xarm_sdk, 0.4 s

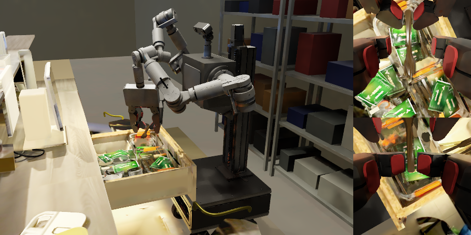R 417 -52 -27, 22 38 -90, 87 -50 0, 3. L 434 2 -1, -16 -28 -95, -87 50 0, 104. Base. Camera 828 1627 676, -31 -89 -34, -94 33 0
right.set_servo_cartesian([417.2, -51.8, -27.4, -179.8, -26.2, 59.8])
right.set_gripper_position(22)
left.set_servo_cartesian([434.3, 1.5, -0.7, 180.0, -18.8, -120.1])
left.set_gripper_position(837)
base.move(0.0, 0.0, 0.0)

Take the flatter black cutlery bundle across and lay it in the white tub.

right.set_servo_cartesian([456.8, -50.8, -26.5, -179.4, -24.9, 44.6])
right.set_gripper_position(0)
left.set_servo_cartesian([439.9, 78.8, 34.2, 180.4, -16.3, -115.2])
left.set_gripper_position(850)
base.move(0.0, -0.1, -0.1)
